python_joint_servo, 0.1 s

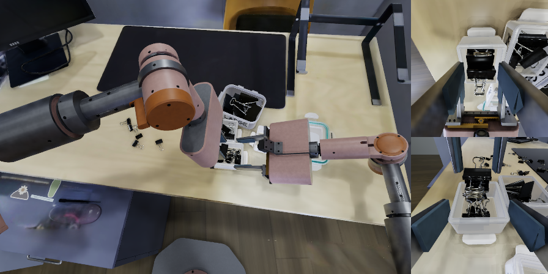R joints 124 -80 -99 -52 78 87 -94, 480 -126 45, 0 90 -44, 100 0 1, 64. L joints -134 -108 156 -62 -39 82 -157, 478 -74 75, 0 -27 -96, 100 1 0, 37. Camera 293 -95 569, 39 11 -91, 13 -99 -6
right.servo_j([2.159, -1.396, -1.723, -0.908, 1.353, 1.516, -1.648])
right.gripper.move(0.064)
left.servo_j([-2.337, -1.889, 2.722, -1.077, -0.683, 1.433, -2.738])
left.gripper.move(0.037)

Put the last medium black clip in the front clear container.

right.servo_j([2.158, -1.394, -1.724, -0.907, 1.353, 1.517, -1.650])
right.gripper.move(0.059)
left.servo_j([-2.353, -1.885, 2.714, -1.107, -0.693, 1.466, -2.752])
